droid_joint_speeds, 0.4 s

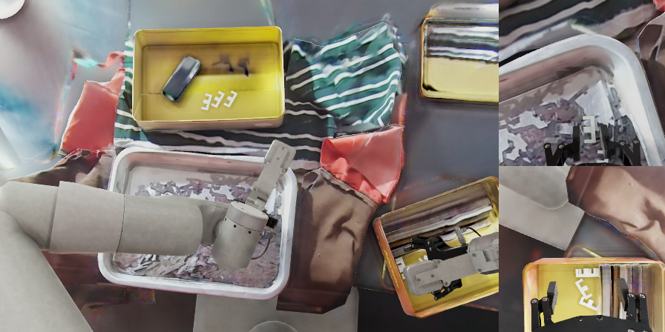R joints 87 86 -111 -126 15 8 65, 214 -215 101, -17 37 -91, 91 41 0, 69. L joints -78 40 115 -123 -131 11 64, 301 82 34, 27 -9 -96, -33 -94 0, 23. Camera 186 86 1000, 21 2 -98, 8 -100 0

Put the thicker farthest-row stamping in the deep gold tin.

[0.00, 0.00, 0.00, 0.00, 0.00, 0.00, 0.00, 0.01, 0.05, -0.02, 0.03, 0.06, 0.06, -0.01, -0.04, 0.68]
